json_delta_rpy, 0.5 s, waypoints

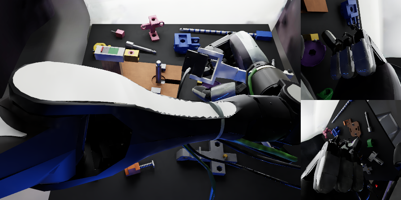R 438 -319 183, 0 0 -100, -56 -83 0, 61, tips 39 115 69, 42 29 76, 23 74 5, 38 72 -9, 49 71 -26. L 472 -66 35, 12 36 -93, 95 -32 0, 31, tips 34 -100 74, 34 -42 76, 17 -76 7, 31 -76 -4, 42 -80 -24. Camera 138 46 463, 56 0 -83, -4 -100 -3

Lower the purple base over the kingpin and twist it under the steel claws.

{"right": {"position": {"x": 0.1, "y": -0.1, "z": -0.1}, "rotation": {"roll": 0.0, "pitch": 0.2, "yaw": 0.5}, "grip": 0.70, "thumb": {"thumb_x": 0.1, "thumb_y": -0.8, "thumb_z": 0.0}, "index": {"index_x": 0.1, "index_y": 0.7, "index_z": -0.1}}, "left": {"position": {"x": 0.4, "y": 1.0, "z": -1.6}, "rotation": {"roll": -0.2, "pitch": 0.5, "yaw": 0.2}, "grip": 0.00, "thumb": {"thumb_x": 0.9, "thumb_y": 10.1, "thumb_z": -3.0}, "index": {"index_x": 0.2, "index_y": -9.5, "index_z": -3.3}}}
